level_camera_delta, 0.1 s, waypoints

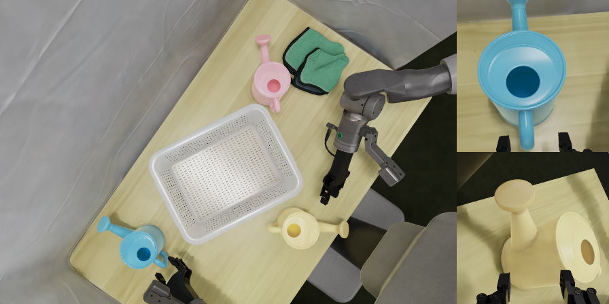R 255 908 -66, -15 51 -85, -68 -67 -29, 45. L -159 916 -249, -57 70 44, 60 -2 80, 45. Camera 1042, 0 100 5, 100 0 0

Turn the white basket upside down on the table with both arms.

R480490530500524493501 L505485510498498502501
